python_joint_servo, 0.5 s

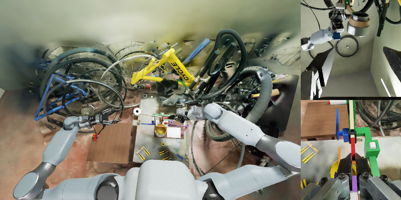R joints -108 -34 63 111 78 -1 -42, 410 -65 274, 6 79 -61, 100 -5 3, 6. L joints 135 -5 -86 -97 94 16 -72, 389 254 352, 24 -97 0, 97 24 -3, 69. Camera 79 34 1187, 46 3 -89, 5 -100 -1
right.servo_j([-1.884, -0.589, 1.095, 1.934, 1.356, -0.026, -0.728])
right.gripper.move(0.006)
left.servo_j([2.358, -0.095, -1.499, -1.693, 1.637, 0.274, -1.258])
left.gripper.move(0.069)

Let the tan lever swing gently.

right.servo_j([-1.692, -0.794, 1.147, 1.930, 1.433, -0.361, -0.780])
right.gripper.move(0.000)
left.servo_j([2.419, -0.299, -1.505, -1.745, 1.634, 0.063, -1.173])
